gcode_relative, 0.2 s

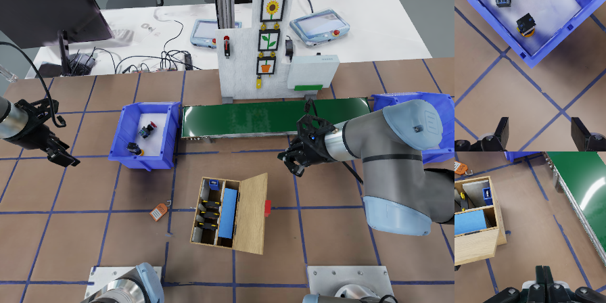R 411 -152 268, 22 44 -87, 93 -36 5, 3. L 436 472 270, 0 0 -100, -71 -71 0, 68. Camera 183 -26 814, 41 5 -91, -1 -100 -6

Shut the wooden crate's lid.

T1 G91 G1 X-18.9 Y1.9 Z2.2 A-1.2 B1.2 C3.8 S0.1
T2 G91 G1 X0.0 Y0.0 Z0.0 A0.0 B0.0 C0.0 S67.5
